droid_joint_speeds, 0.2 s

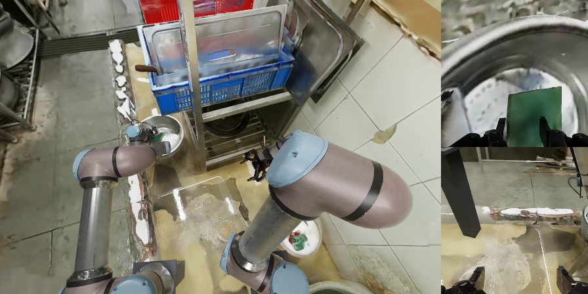R joints 59 -64 120 -109 -61 33, 428 -179 523, -20 68 -70, 96 27 0, 87. L joints 94 -5 62 -166 -93 100, 805 388 201, 32 -4 -95, 94 -11 32, 44. Camera 123 -8 1427, 44 -6 -89, -7 -100 3

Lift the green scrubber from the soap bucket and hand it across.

[0.00, 0.00, 0.00, 0.00, 0.00, 0.00, 0.00, 0.01, -0.46, 0.51, -0.10, -0.01, 0.01, 0.51]
